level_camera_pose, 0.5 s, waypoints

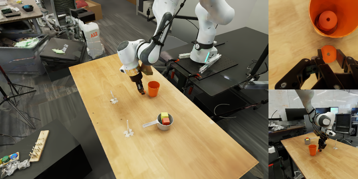R 47 716 756, 32 95 3, 11 -1 -99, 36. Camera 755, -1 68 73, 100 1 0
R512679439532595503511499401036

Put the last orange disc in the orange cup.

R520641440513599504533500405000
